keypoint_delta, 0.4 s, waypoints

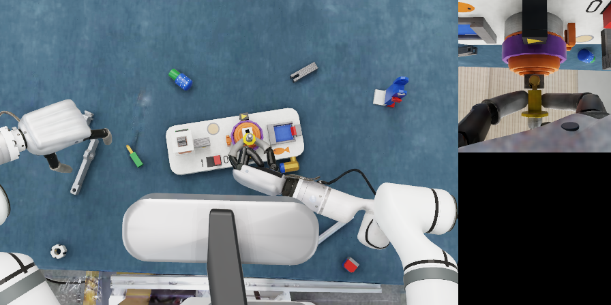R 43 1014 184, -14 50 86, -99 0 -15, 12, tips 0 97 119, -16 110 148, -14 79 81, -30 80 71, -46 83 61. L -272 898 135, 31 86 -40, 80 -1 60, 76, tips 3 74 140, 17 143 150, 18 80 82, 34 81 71, 54 79 71. Camera 1120, 0 99 15, 100 0 0

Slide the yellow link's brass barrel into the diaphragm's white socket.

R499498515488501498512502502t500500500i500500500l500500500 L500500500503501504497500496t500501500i500499500
